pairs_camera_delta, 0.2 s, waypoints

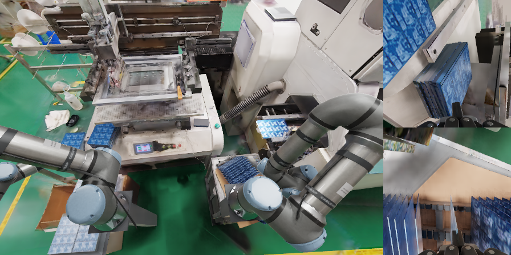R 487 345 988, -23 43 87, 48 83 -28, 2. L -726 128 905, 45 -39 80, 24 -81 -53, 0. Camera 998, 2 -56 -83

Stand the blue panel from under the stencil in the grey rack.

R: position x=+0 y=+1 z=+3 grip=-2
